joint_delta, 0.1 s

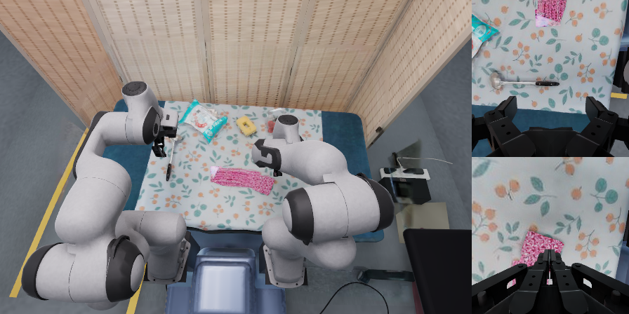R joints 2 -17 5 -163 4 135 49, 305 -209 138, -18 0 -98, -98 0 18, 1. L joints -1 -42 1 -154 -1 114 45, 330 249 315, 2 -2 -100, -100 -1 -2, 85. Camera -179 -42 1205, 46 1 -89, 3 -100 0

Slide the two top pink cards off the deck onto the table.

R505611508514508567515499
